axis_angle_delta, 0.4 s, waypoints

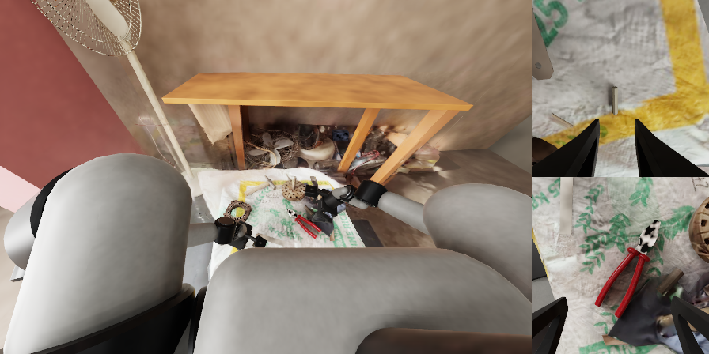R 399 -153 165, 11 40 -91, 97 -26 0, 89. L 309 157 45, 0 0 -100, -91 41 0, 30. Base. Camera 63 60 717, 69 -1 -72, 0 -100 1

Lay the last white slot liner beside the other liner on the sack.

left position: -0.2 -0.2 -3.3; rotation: 0.35 0.94 0.04 0.2; gripper: 3.1
base: 0.0 0.0 0.0
